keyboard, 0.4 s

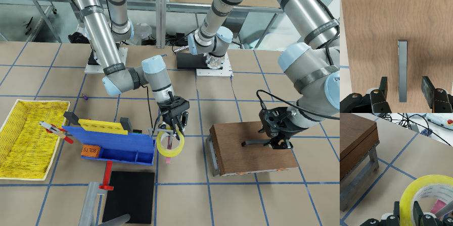R 75 619 237, 37 73 -58, -83 -3 -56, 22. L 388 553 210, -1 100 0, -9 0 100, 49. Camera 813, 5 87 49, 100 -5 0

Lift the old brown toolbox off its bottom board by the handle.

R> f4 x22
